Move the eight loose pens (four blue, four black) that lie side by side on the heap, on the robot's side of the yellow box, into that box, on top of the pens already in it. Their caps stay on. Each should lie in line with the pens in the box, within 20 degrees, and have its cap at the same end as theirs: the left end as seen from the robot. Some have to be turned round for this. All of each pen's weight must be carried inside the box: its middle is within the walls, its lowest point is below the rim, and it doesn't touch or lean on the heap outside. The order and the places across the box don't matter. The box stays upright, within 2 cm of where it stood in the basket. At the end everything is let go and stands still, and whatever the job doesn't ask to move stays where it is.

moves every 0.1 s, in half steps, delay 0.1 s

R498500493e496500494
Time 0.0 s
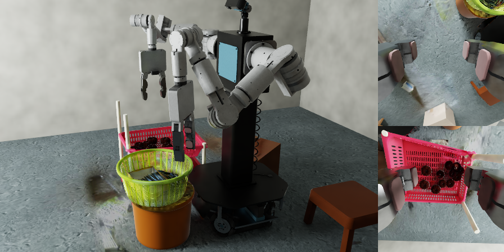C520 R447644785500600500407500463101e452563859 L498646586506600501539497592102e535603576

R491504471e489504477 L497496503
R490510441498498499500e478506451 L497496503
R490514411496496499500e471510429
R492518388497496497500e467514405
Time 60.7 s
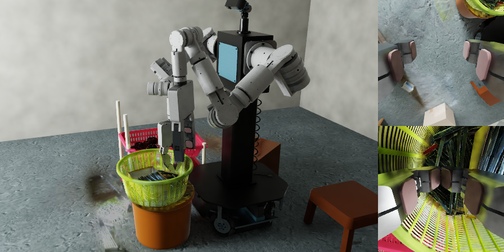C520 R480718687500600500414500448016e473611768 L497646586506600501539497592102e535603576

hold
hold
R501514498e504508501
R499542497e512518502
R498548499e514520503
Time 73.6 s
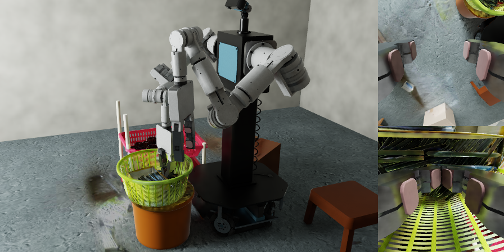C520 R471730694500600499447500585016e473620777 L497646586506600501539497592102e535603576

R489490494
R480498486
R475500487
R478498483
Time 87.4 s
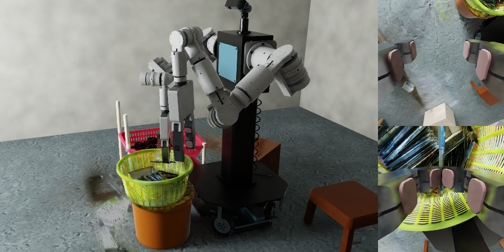C520 R471707689500600500498500600014e469609770 L497646586506600501539497592102e535603576

R497500503502402501500
R496500500499402502500
R497500501500400500500
R497498503500400500500
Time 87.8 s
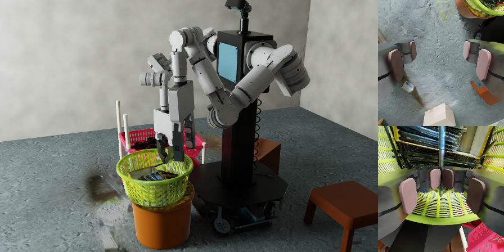C520 R471707689500600500428500570014e466605771 L497646586506600501539497592102e535603576

R497498501500400500500
R497500501499400502500
R497500501499400502500
R499498502500400500500
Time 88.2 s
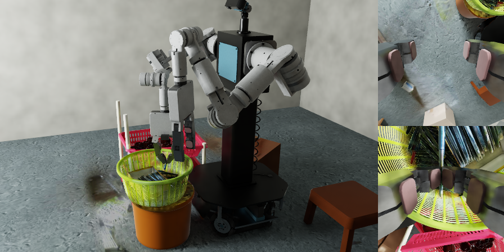C520 R471707689500600499400500498014e464601771 L497646586506600501539497592102e535603576

R499498502502400501500
R497500501502444501500
R498500499500490500500
hold
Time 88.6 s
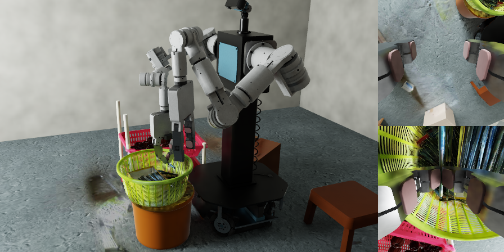C520 R470707689500600500415500447014e464598770 L497646586506600501539497592102e535603576

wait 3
R496502494e501498496
R483508477497500501500e507492486
R465516457497500503500e514486473
R448522444496500505500e520480463
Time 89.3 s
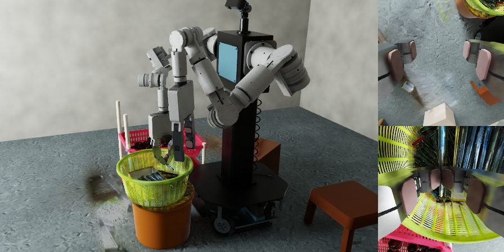C520 R468708686500600499415499448014e464597768 L497646586506600501539497592102e535603576

R438524443495500507500e523478460
R431524451495500509500e525476460
R434520460497500509500e524478464
R444514473497500508500e522482470
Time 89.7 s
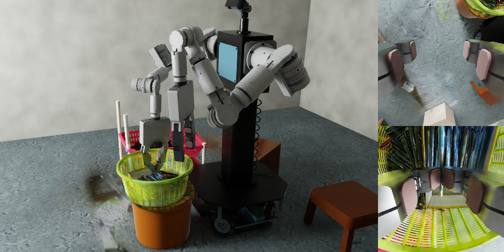C520 R454714675494600495415493448014e469592761 L497646586506600501539497592102e535603576

R468508484e513488481
R489502496e507496492
hold
hold
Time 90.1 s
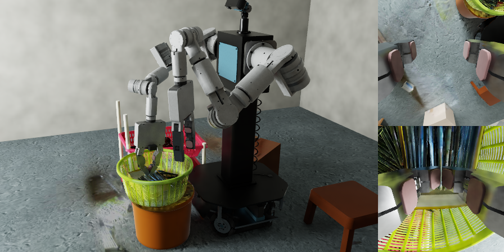C520 R448715672492599494415490448014e472590757 L497646586506600501539497592102e535603576

hold
hold
R500508500
R500518500
R500514500500500500511
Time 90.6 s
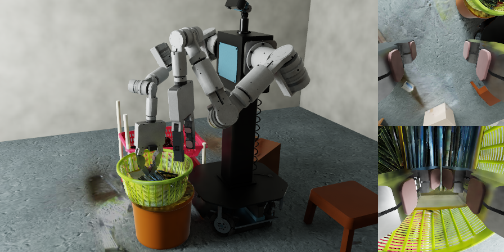C520 R448716672492599494415490448014e472590757 L497646586506600501539497592102e535603576

R500506500500500500511
R500500500
hold
R500488500
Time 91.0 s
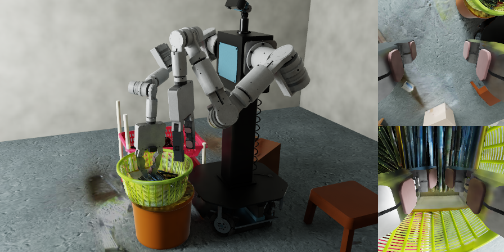C520 R448717672492599494415490448024e472591757 L497646586506600501539497592102e535603576

R502478501
R511466504500508500491e492504510
R518460509501514498492e490504511
R540458513501518496500
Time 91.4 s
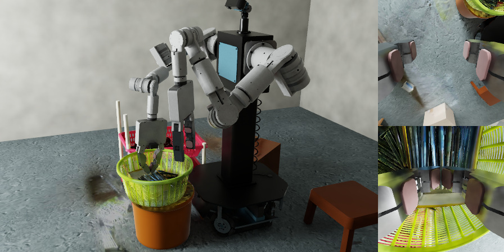C520 R450712673492600495414490451016e471591758 L497646586506600501539497592102e535603576

R554458520501524496500
R566452522502528494500
R571448526502530494500
R576446526500530494500
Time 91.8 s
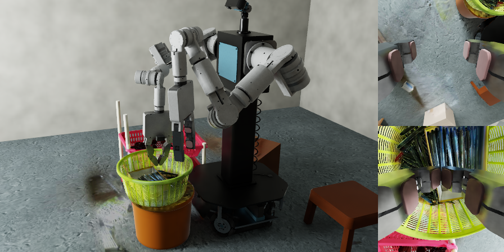C520 R462702677495600498405494469017e468591761 L497646586506600501539497592102e535603576

R575448528502530494500
R575448528502530494500
R576446524500530494500
R542468513501556496500
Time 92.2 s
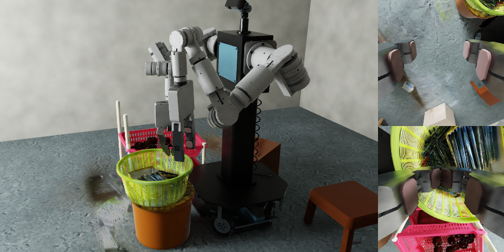C520 R479691683499600500400499493017e466590763 L497646586506600501539497592102e535603576

R510492502500582500500
R502500501500588500500
R502500501500588500500
R502500501500588500500
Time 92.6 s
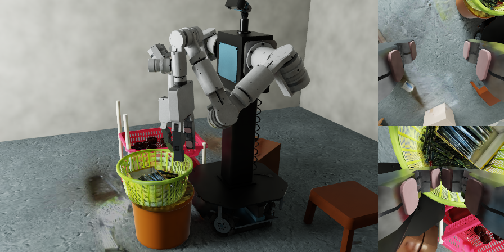C520 R482688684500600500414500551017e467592763 L497646586506600501539497592102e535603576

R503500499500588500500
R503500499500550500500
R502500501498510499500
hold
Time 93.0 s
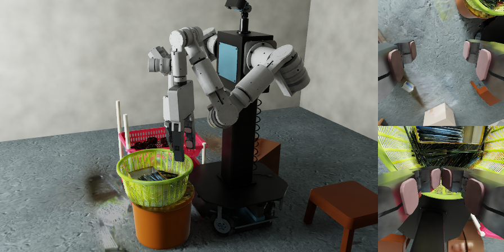C520 R482688684500600500447500585017e468595763 L497646586506600501539497592102e535603576

hold
hold
hold
R494534487e510516495
R482614468498494499500e533554491
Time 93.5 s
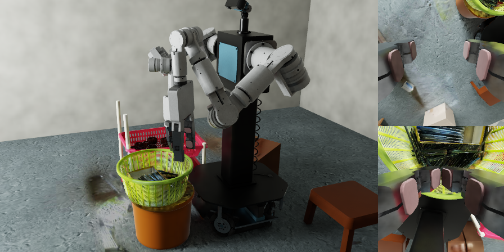C520 R482689684500600499447500585017e469597763 L497646586506600501539497592102e535603576

R480676473501490498500e552580492
R491652497504492500500e547566494
R505568504e522530498
R506514500
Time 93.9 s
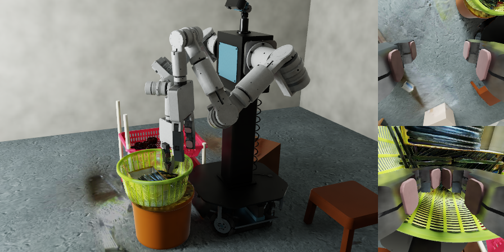C520 R478717680499600500443499582017e476608762 L497646586506600501539497592102e535603576

hold
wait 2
R494516493499502497500e503498497
R482552480e513494483
R469578480500506500500e523490472
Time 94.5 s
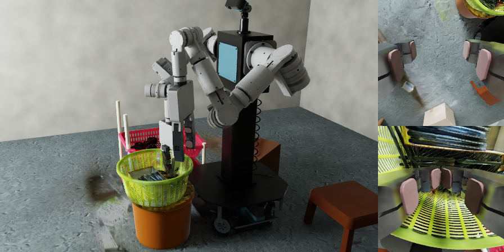C520 R477721678500600499443501582017e477608761 L497646586506600501539497592102e535603576

R476564489500506500500e519490477
R490528498e508496490
R498504499
R500500500
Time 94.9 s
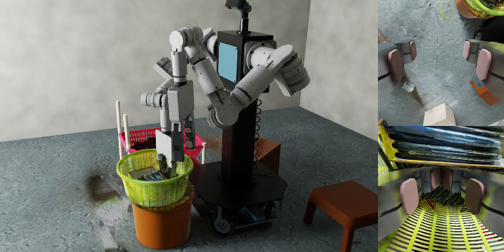C520 R473730676501600499446501584017e480607757 L497646586506600501539497592102e535603576

hold
hold
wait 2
R511502506500502500500
R520502514
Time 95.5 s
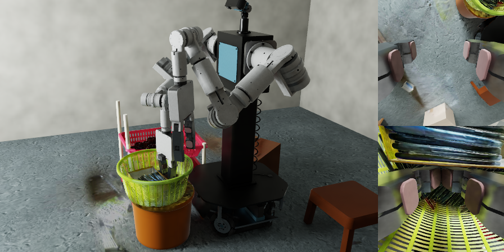C520 R473730676501600499446501584017e480607758 L497646586506600501539497592102e535603576

R513502511
R513502511502504501500
R520502514
R514502509
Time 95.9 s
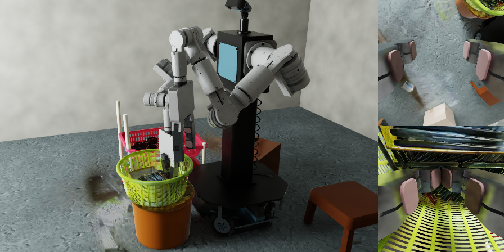C520 R477730678500600499447501585017e479610760 L497646586506600501539497592102e535603576

R513502511500502500500
R520500516500504500500
R512502513
R504494506
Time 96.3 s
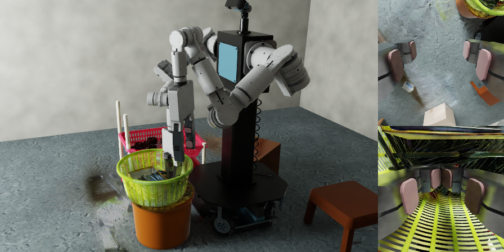C520 R480730680500600499449501586017e478612763 L497646586506600501539497592102e535603576

R502484501
R502444505500498500500
R504406508500496500500
R499438502
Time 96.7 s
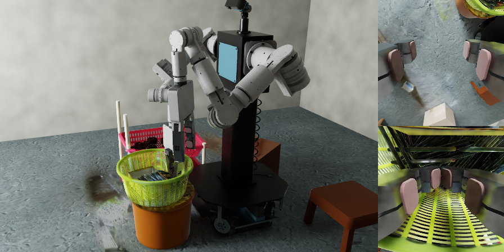C520 R482723682500600500448500585017e477611764 L497646586506600501539497592102e535603576

R497484497
hold
Re503508503
Re503508503
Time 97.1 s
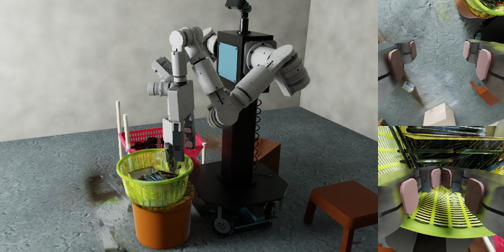C520 R481717682500600500448500585017e475609764 L497646586506600501539497592102e535603576

hold
hold
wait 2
R499494502
R499490502
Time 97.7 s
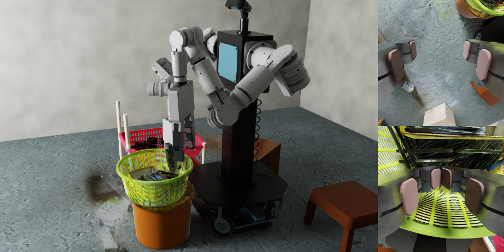C520 R481717682500600500448500585017e475609764 L497646586506600501539497592102e535603576

R500494500500454500500
R500498500500408500500
R497500501499398502500
R498500499499398502500
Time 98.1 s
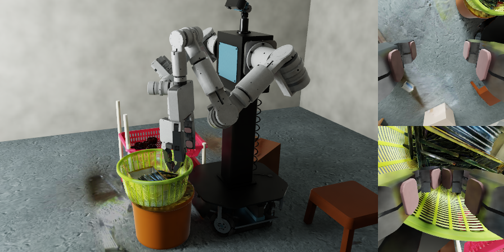C520 R482716682500600500416500554017e474607764 L497646586506600501539497592102e535603576

R496500500500398500500
R496500500500398500500
R497500501500398500500
R499500502500398500500
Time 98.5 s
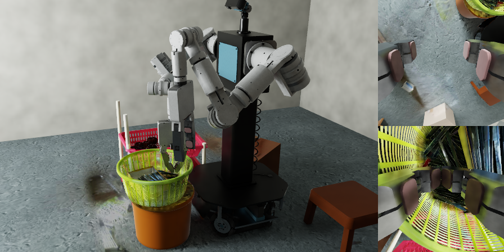C520 R481716682501600500403501476017e472604764 L497646586506600501539497592102e535603576

R498498499499444502500
R498498499499490502500
hold
hold
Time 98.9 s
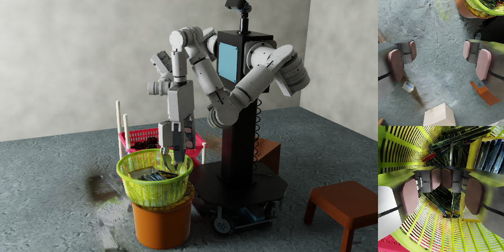C520 R481716682500600500417500445017e471602764 L497646586506600501539497592102e535603576

hold
R494520498499500504500e504518506
R486554493493500514500e516556521
R487572484485500522500e525584535
R497556484487500517500e525572531
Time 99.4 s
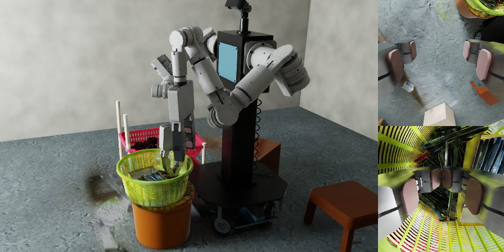C520 R478723680492600495417491445017e473608765 L497646586506600501539497592102e535603576

R505526493494500504500e513532516
R504506500
hold
hold
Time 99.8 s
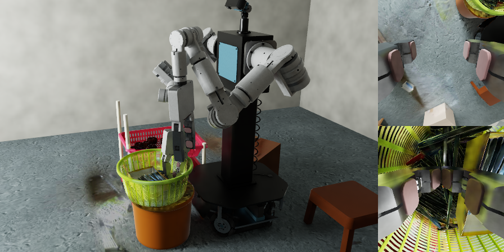C520 R478728679487599491418485445017e476616769 L497646586506600501539497592102e535603576

hold
R500506500e504504500
R501518498500502500500e509510499
R502520501e511510498
R501512503e506506500
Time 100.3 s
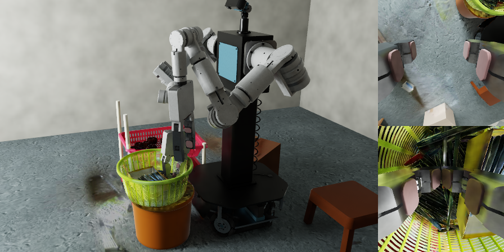C520 R478730679487599491417485446017e476617769 L497646586506600501539497592102e535603576

hold
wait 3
R497500503
R495502507
R496502518503502499500
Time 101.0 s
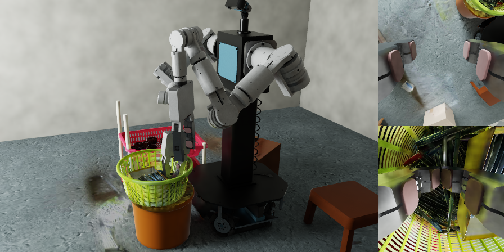C520 R478731679487599491417484447017e476617769 L497646586506600501539497592102e535603576

R497500526504502495500
R497500526505500493500
R494500528505500493500
R494500528505500493500
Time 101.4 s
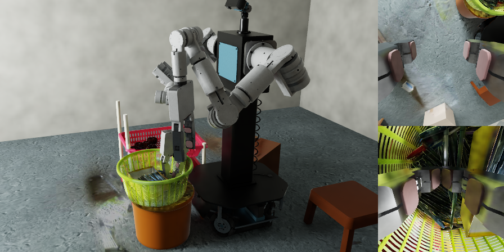C520 R478731683491599493416489447017e475617771 L497646586506600501539497592102e535603576

R495500526504500495500
R495500526504500495500
R496500528505500493500
R495500526505502493500
